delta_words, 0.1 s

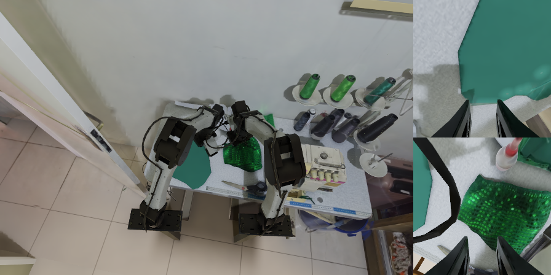R 147 900 474, -8 99 15, 89 1 45, 31. L -13 953 488, -17 98 2, -80 -13 -59, 29. Camera 1047, 1 88 48, 100 -1 0

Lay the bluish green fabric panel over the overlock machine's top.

R left 25 down 16 away 5 tipnear 3 tipright 2 close 1 L left 31 near 26 tipnear 1 ccw 7 tipright 2 open 1
